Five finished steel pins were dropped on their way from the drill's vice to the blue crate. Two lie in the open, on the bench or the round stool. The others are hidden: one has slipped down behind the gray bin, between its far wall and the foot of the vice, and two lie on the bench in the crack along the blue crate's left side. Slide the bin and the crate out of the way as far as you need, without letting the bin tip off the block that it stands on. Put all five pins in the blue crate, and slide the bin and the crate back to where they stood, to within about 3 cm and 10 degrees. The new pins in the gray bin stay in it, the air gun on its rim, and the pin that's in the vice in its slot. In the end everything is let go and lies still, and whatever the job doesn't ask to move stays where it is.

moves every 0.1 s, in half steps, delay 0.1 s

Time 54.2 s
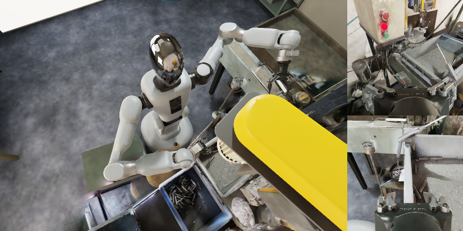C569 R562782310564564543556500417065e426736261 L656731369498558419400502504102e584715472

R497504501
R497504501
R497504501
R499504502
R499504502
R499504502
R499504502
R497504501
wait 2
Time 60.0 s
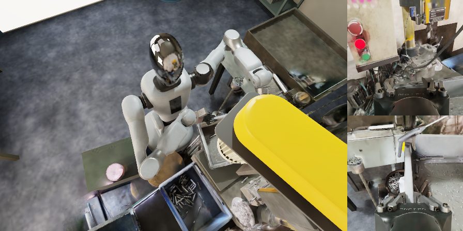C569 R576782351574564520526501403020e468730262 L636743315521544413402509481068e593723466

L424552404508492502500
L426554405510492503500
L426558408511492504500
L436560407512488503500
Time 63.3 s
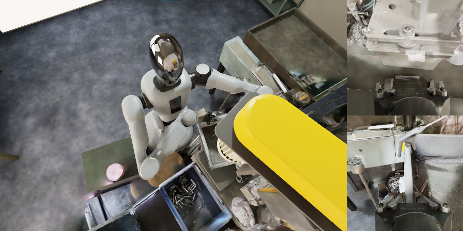C569 R576782351574564520526501403020e468730262 L619811252532587462423500436068e622713363

Le495488493
hold
hold
hold
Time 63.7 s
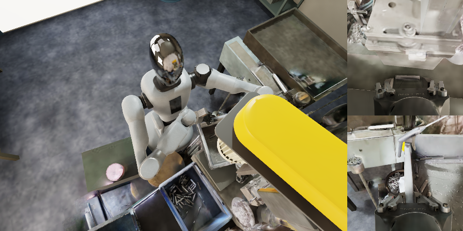C569 R576782351574564520526501403020e468730262 L619811252532587462423500436068e622712362

L500500500500498500460
L500500500500498500460
L501502503501500498460
L501502503501500498460
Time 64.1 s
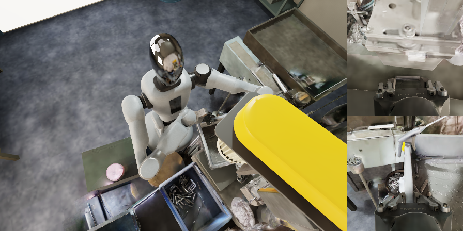C569 R576782351574564520526501403020e468730262 L619811252532587462424500435057e622712362

L501502503500500500460
L499502502500500500460
L493488505
L484476507500500496490
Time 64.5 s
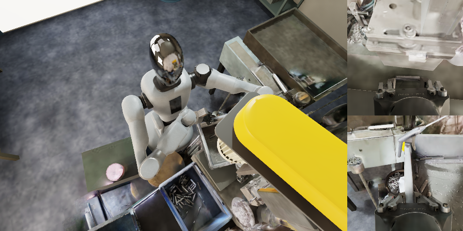C569 R576782351574564520526501403020e468730262 L620811252532587462424500435057e621712361

L461454491495500488490
L437442477493502484490
L411450450491504481490
L408462432490500478490
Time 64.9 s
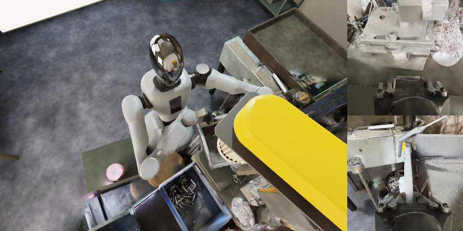C569 R576782351574564520526501403020e468730262 L612802249541582460425505434057e618709356

L395482434494504483490
L398490440496506486490
L398500452499510495490
L390506459500514500490e444492442
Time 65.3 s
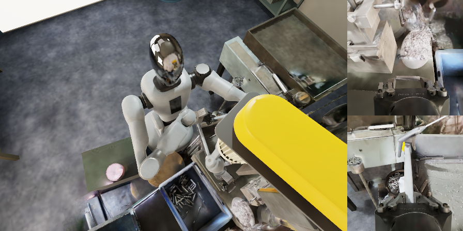C569 R576782351574564520526501403020e468730262 L590798237548575454423511437057e606708338

L391520473502516504490e449494452
L388526478504518505490
L397544491507516509490
L395558494507516511490
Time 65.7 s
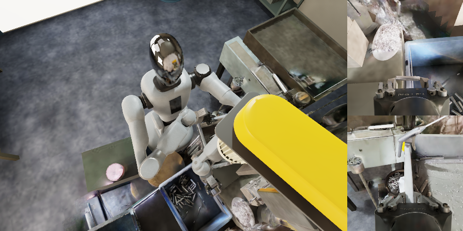C569 R576782351574565520526501403020e468730262 L567803231540577451416510447057e596709328

L407572504507516511490
L413582507507514511490
L426592515509512512490
L430596517508512514490
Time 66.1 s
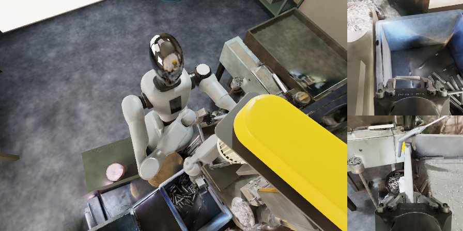C569 R576782351574565520526501403020e468730262 L548818232528583451410505457057e590717323

L448592521506512513490
L455588522506512513490
L467572520506508510490
L477560516504506509490e490514497
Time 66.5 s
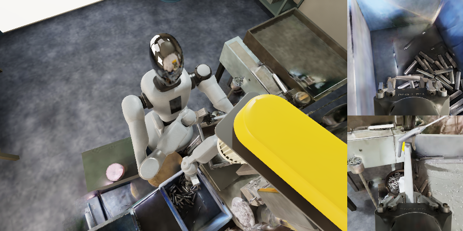C569 R576782351574565520526501403020e468730262 L536836236516587453407498465057e587727322

L482542510502504508490e490500494
L493528508501504503490
L497510501
L497504501
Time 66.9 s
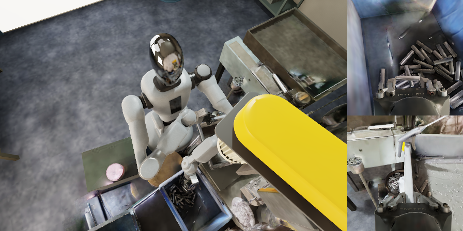C569 R576782351574565520526501403020e468730262 L533844238510588454406494467057e586728322

hold
hold
L500500500500500500520
L499498502500500500520
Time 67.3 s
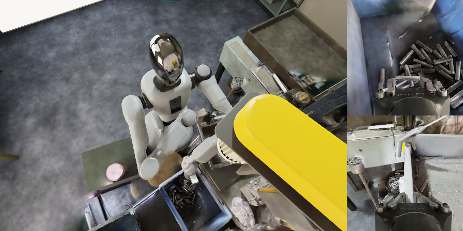C569 R576782351574565520526501403020e468730262 L533844238510588454406494468057e586728322

L499484495502498501517
L499472490503498499505
L506438478
L511414477503498499500
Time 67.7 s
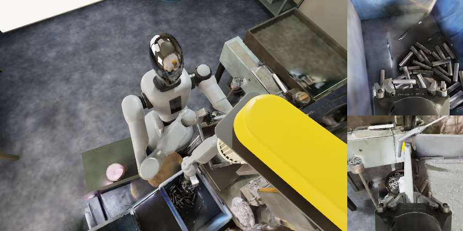C569 R576782351574565520526501403020e468730262 L533840237511589455406495467075e586726322

L529396475
L543390479498498503500
L561396491497498505500e563460546
L567402500496500507500e571470558
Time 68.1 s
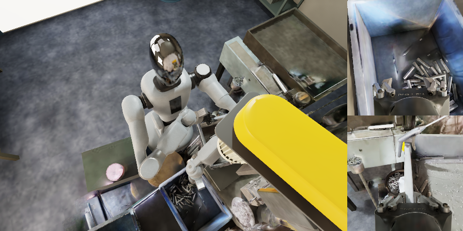C569 R576782351574565520526501403020e468730262 L540820232510589456406494465075e592715325

L574412513493502508500
L578414518490502506500
L576420533487502502500
L573424542484502500500
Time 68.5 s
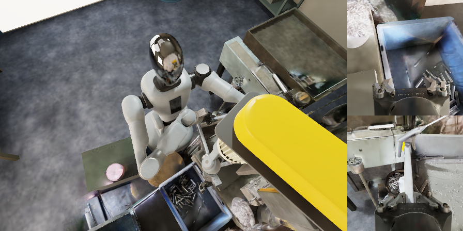C569 R576782351574565520526501403020e468730262 L558802235507587451407488466075e607709340

L568428554482502499500e569490608
L567430560480502498500e564496616
L563432567479502497500
L560432568477502496500
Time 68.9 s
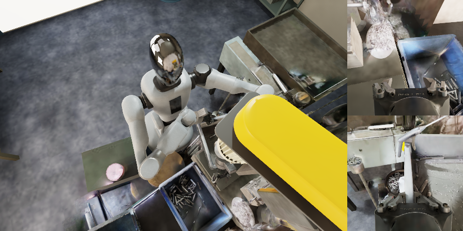C569 R576782351574565520526501403020e468730262 L575786245509579439407485467075e620706362

L559438574478502494500
L558438576476502493500
L557440577476502493500
L555442581476500493500
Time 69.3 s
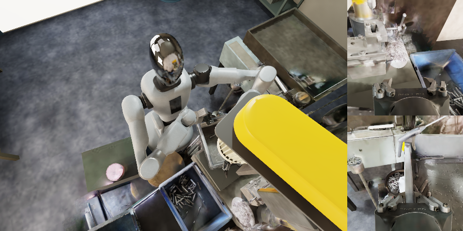C569 R576782351574565520526501403020e468730262 L590773258512566426406484470075e627707391

L556444582478500494500
L556446582481500493500
L561448582482500494500
L561450582481500496500
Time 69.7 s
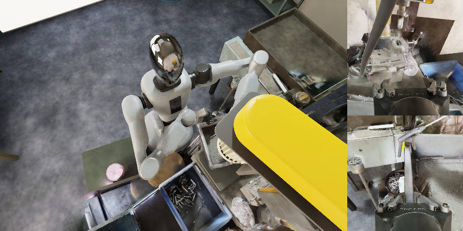C569 R576782351574565520526501403020e468730262 L603761275516553417405485472075e624715422

L565450582484498495500
L566454585486498496500
L567452583488498497500
L571456585490498497500
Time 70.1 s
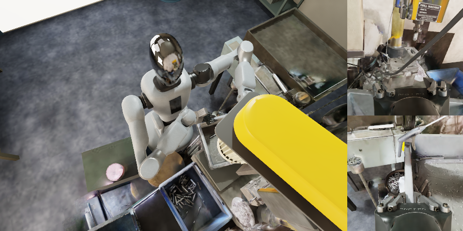C569 R576782351574565520526501403020e468730262 L617752292517544412405484474075e610726449

L575456586490498497500e420510578
L578460588492496498500e423490568
L581466591495496497500
L580468593
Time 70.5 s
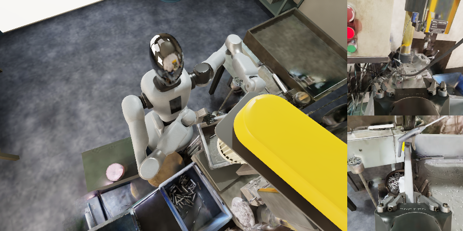C569 R576782351574565520526501403020e468730262 L630743310518538409404485475075e594729465

L577470587498494499500e448472537
L572472579e456454532
L557482568
L552484558
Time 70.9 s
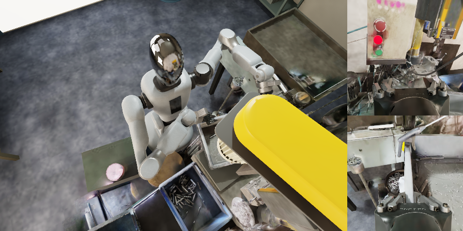C569 R576782351574565520526501403020e468730262 L644737326519536409405485474075e584725472

L536488542e484470511
L528492531e488466509
L514498515
L508498507
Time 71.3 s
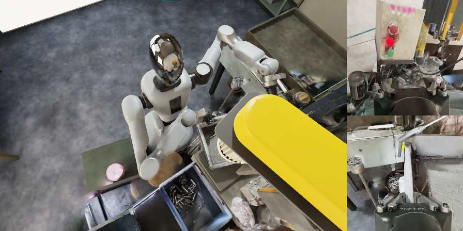C569 R576782351574565520526501403020e468729262 L650735334520536409405485473075e581721474

hold
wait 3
R498494492
R495488481501496498490
R488490461499492497490e448444481
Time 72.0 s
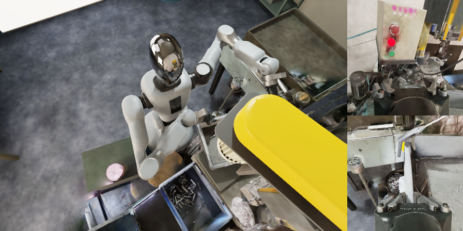C569 R576782350573565521526501404020e466728261 L651735334520536409405485473075e581721474

R485492447499490497490e434430482
R481492426498488499490
R480492416498488499490
R480492407499488497490
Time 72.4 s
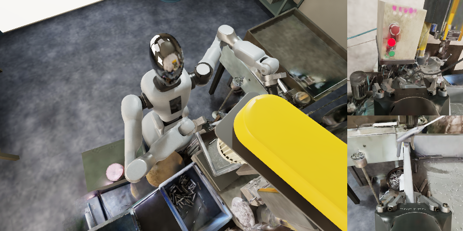C569 R571782339571565528535501406020e452718258 L651735334520536409405485473075e580721474

R479492405499486497490e415444503
R479492405499486497490e430442508
R481494406497488498490
R484494416499490497490
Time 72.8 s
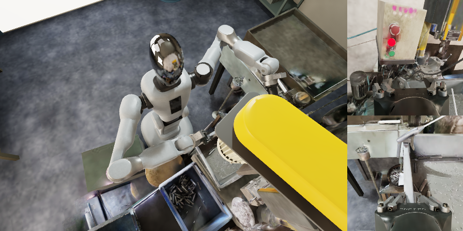C569 R565782321567565536546502411020e436710258 L651735334520536409405485473075e580721474

R487494427499490497490
R492494451498492499490
R496494467
R502498492
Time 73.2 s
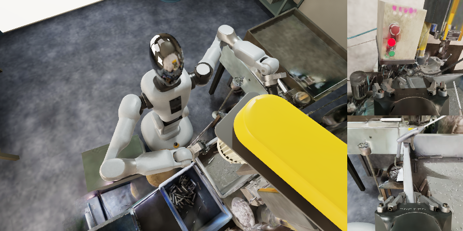C569 R562782309565565540551501414020e429707259 L651735334520536409405485473075e580721474

R506504510
R506504513
R502504513
R499502513
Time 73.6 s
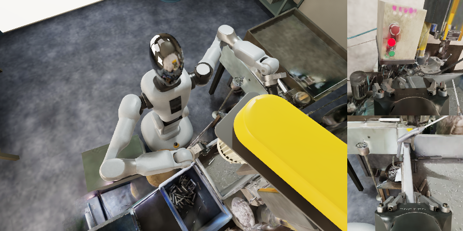C569 R563782308566565539551500414020e429707259 L651735334520536409405485473075e580721474

R499502513
R499504513
R499504513
R499502513
R499502513
R499504513500496500540
R497504512500496500540
R497502512503496499535
R499498513501496498515
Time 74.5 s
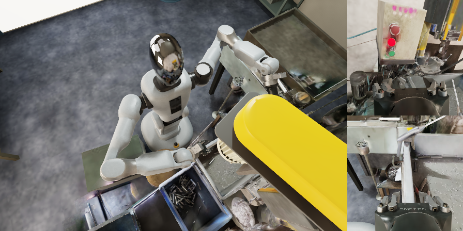C569 R563782308566565539551500414050e430707259 L651735334520536409405485473075e580721474

R500498512
R500498512
R499498513
R499498513
R492484509
R484472504
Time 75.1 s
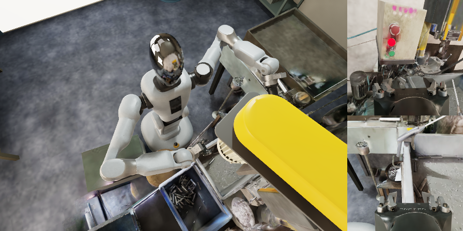C569 R563782308566565539551500414059e428707260 L651735334520536409405485473075e580721474

R466446491
R451428485502498497500
R439412478504498493500
R428408476504500493500
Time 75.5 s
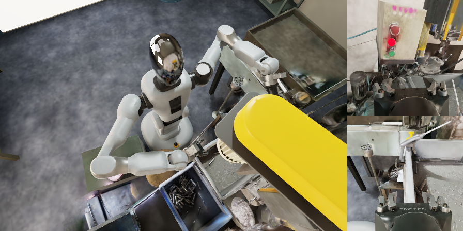C569 R555772305566563541552501415059e418703263 L651735334520536409405485473075e580721474

R430414477502500492500
R434422482502498492500
R446438485
R457448486500500496500
